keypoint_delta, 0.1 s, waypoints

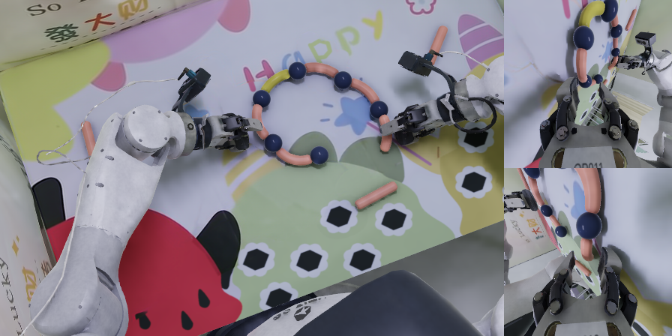R 263 1253 362, -75 64 -16, 62 77 15, 43. L 0 1224 358, 78 58 23, 56 -81 17, 37. Camera 1282, 0 97 23, 100 0 0

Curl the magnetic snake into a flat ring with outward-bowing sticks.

R497490501502508501512511502 L509488500504501493496509486
